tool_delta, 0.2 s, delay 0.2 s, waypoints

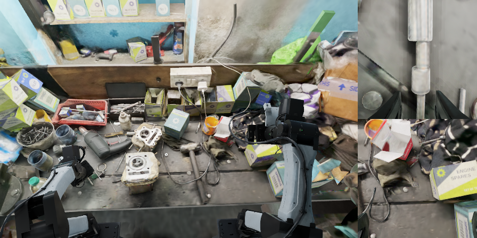R 317 659 384, -2 87 49, 100 1 2, 98. L -430 945 329, -19 95 25, 71 -5 70, 32. Camera 965, 1 82 57, 100 -1 0

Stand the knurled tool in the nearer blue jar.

L498503505498499502499
